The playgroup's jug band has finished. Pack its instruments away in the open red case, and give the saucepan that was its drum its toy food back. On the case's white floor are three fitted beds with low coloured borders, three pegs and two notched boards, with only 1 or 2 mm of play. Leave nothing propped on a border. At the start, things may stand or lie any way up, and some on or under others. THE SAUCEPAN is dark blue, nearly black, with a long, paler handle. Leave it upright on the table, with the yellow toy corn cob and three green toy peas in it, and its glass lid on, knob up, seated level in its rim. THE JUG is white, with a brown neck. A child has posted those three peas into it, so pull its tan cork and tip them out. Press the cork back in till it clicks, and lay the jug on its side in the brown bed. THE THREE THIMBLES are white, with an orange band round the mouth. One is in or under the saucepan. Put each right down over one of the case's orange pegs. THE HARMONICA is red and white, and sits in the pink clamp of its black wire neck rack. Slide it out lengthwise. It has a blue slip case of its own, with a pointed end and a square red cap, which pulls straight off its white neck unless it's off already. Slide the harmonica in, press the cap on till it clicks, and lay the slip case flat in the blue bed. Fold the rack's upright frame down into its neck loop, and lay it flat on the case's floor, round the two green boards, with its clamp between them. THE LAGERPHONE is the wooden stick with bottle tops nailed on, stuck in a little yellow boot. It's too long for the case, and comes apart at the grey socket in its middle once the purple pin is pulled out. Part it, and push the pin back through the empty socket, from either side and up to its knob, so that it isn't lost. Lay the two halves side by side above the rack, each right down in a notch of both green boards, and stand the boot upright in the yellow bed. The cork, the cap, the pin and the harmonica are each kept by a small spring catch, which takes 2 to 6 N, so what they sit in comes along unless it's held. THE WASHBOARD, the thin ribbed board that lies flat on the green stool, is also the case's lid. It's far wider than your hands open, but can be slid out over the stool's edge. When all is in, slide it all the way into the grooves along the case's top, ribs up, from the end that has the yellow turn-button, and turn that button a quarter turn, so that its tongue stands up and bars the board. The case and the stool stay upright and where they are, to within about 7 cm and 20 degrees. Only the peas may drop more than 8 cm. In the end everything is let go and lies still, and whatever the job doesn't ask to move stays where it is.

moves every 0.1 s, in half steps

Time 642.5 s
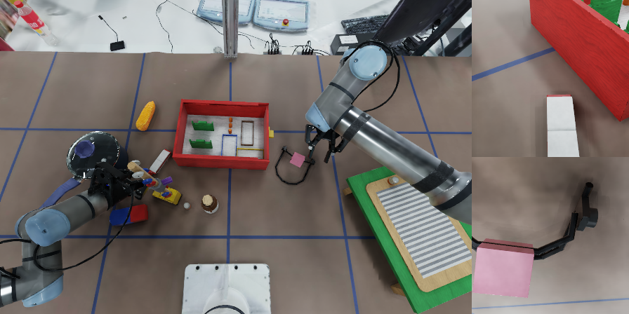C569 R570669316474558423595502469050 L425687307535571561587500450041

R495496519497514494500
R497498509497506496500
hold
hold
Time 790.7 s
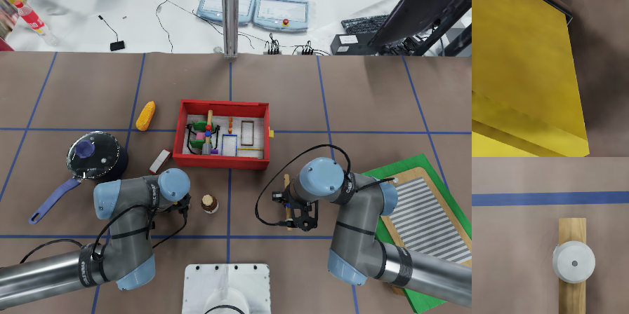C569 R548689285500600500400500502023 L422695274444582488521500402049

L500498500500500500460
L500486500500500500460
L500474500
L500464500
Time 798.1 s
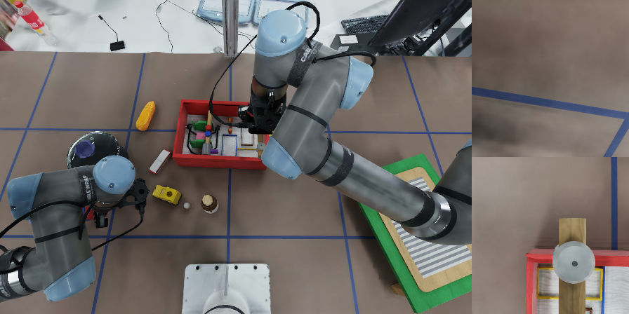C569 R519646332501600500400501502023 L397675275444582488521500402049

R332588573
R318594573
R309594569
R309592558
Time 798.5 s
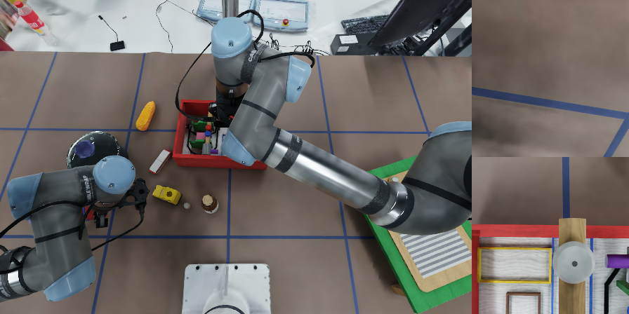C569 R498656341501600500400501503023 L398675275444582488521500402049

R315586547
R328578537500502502490
R346568525
R367558516
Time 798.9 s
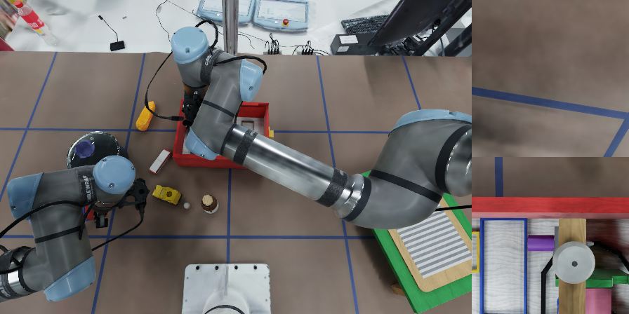C569 R478666347501600500400501504023 L398675275444582488521500402049

R394546507
R421534502
R449522497
R469512495
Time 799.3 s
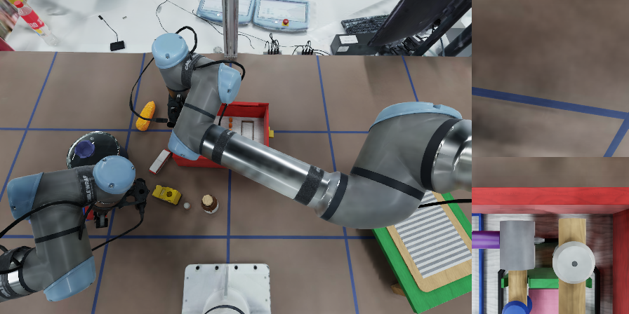C569 R468670348501600500400501504023 L398675275444582488521500402049

R483506495
R489504496
R493502495
R495502495
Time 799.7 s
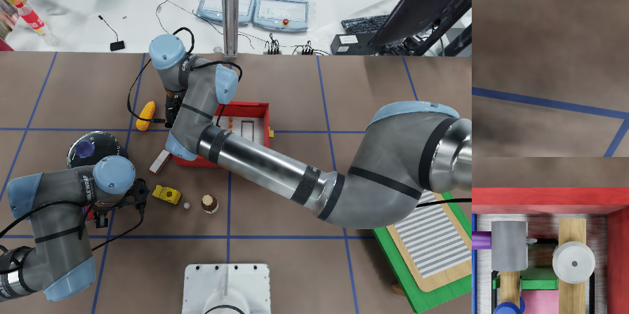C569 R466671348501600500400501504023 L398675275444582488521500402049

R495502497
R497502496
hold
hold
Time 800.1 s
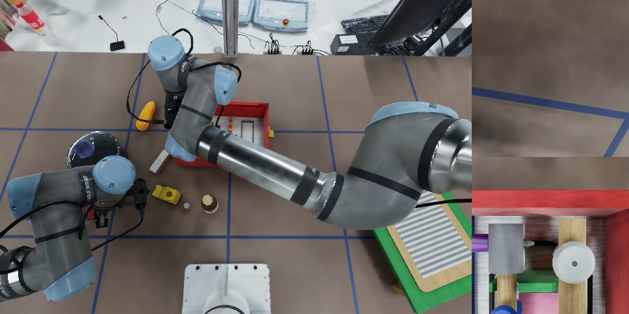C569 R466671348501600500400501504023 L398675275444582488521500402049

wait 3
R502510502
R502522502
R502530502
R502538502
R500538502
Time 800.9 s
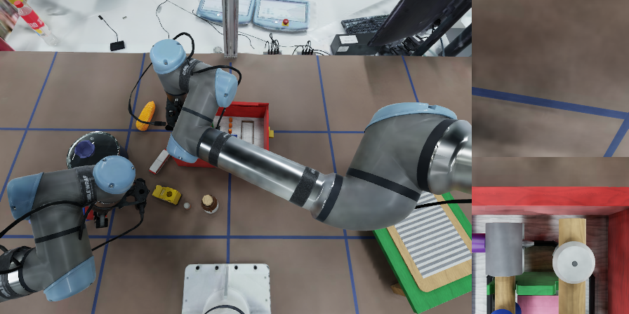C569 R466674348501600500400501504023 L398675275444582488521500402049

R500528500
R498524500
R498522500
R498522500
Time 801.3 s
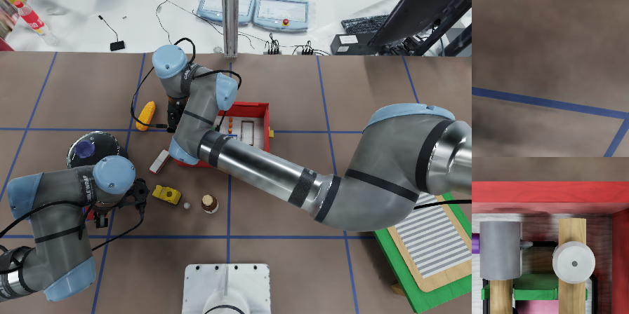C569 R466677348501600500400501504023 L398675275444582488521500402049

R500522500
R500522500
R500520500
R500518500
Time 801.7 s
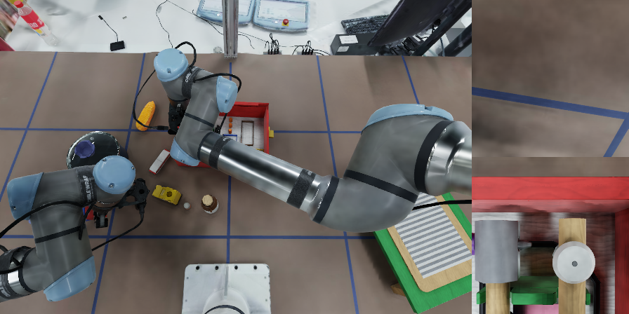C569 R466680348501600500400501504023 L398675275444582488521500402049

R498516500
R498516500
R498514500
R500512500
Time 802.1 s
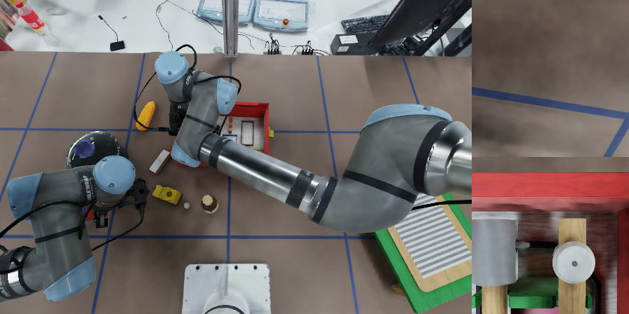C569 R466682348501600500400501504023 L398675275444582488521500402049

R500510500
R500510500
R500508500
R498508500
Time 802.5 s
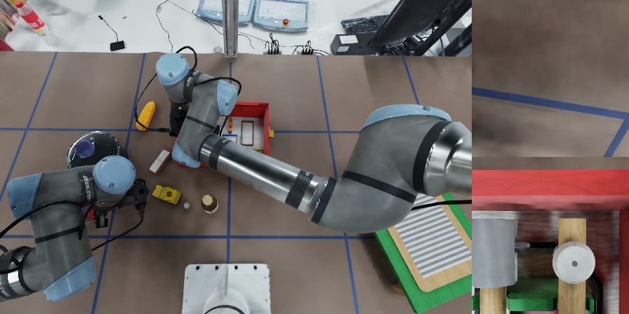C569 R466683348501600500400501504023 L398675275444582488521500402049

R498508500
R498508500
R500508500
R500508500
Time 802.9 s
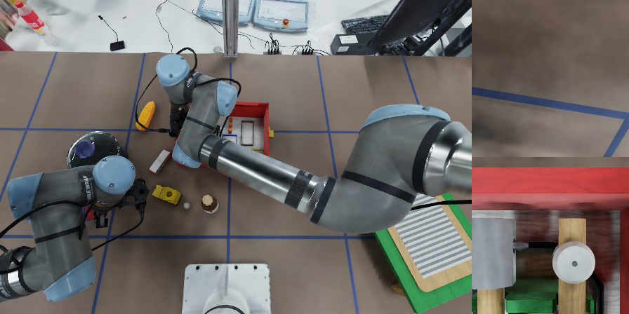C569 R466684348501600500400501504023 L398675275444582488521500402049

R500508500
R500508500
R498508498
R498506498
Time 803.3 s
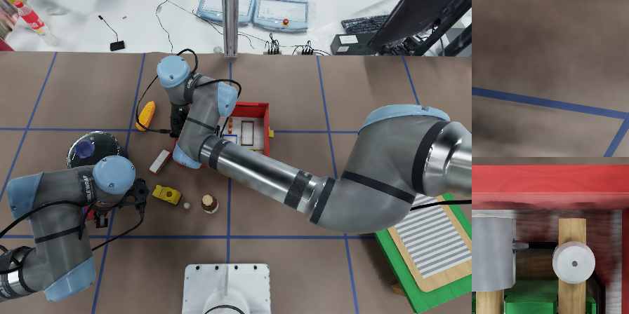C569 R466685348501600500400501504023 L398675275444582488521500402049

R498504498
R500504500
hold
hold
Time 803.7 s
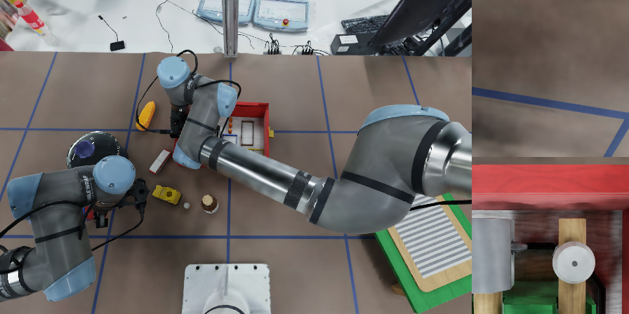C569 R466686348501600500400501504023 L398675275444582488521500402049

hold
R500500500500500500514
R500498500500500500509
R500498500500500500509
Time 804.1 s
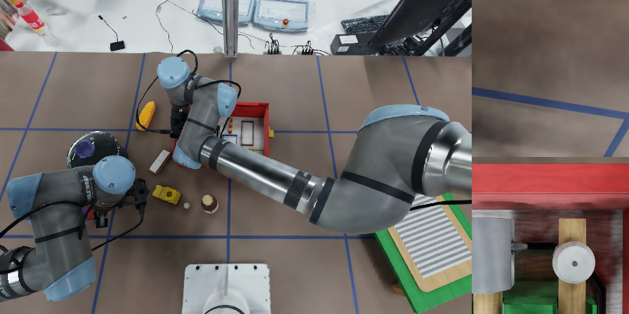C569 R466686348501600500400501504023 L398675275444582488521500402049

R500498500500500500509
R500486500500500500508
R500474500
R500464500
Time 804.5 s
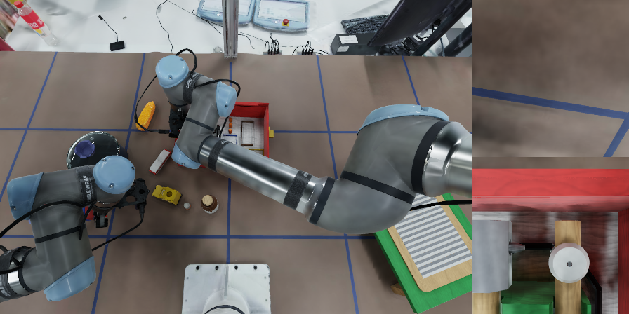C569 R465684347500600500400500504032 L398675275444582488521500402049

R504458501
R507462505
R509460505
R507458505
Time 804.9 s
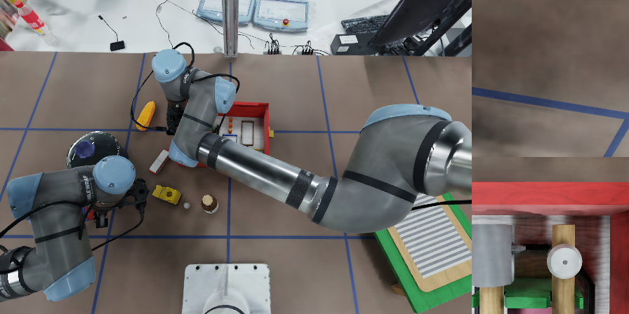C569 R465680347500600500400500504031 L398675275444582488521500402049

R509456505
R507454505
R509458505
R507470505
